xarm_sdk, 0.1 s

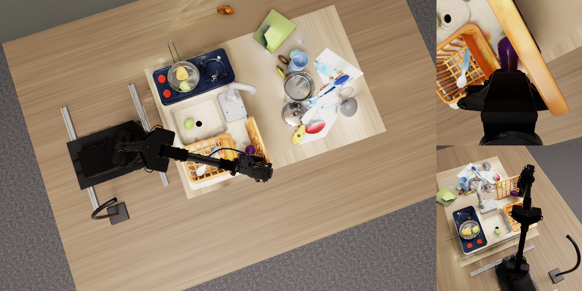R 340 -172 155, -7 23 -97, 85 -49 -18, 18. Camera 222 -209 1243, 5 11 -99, 95 -32 1
arm.set_servo_cartesian([340.2, -172.2, 154.7, -169.6, -9.4, 58.3])
arm.set_gripper_position(267)

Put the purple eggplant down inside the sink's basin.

arm.set_servo_cartesian([339.6, -173.9, 157.4, -169.5, -9.3, 57.5])
arm.set_gripper_position(162)
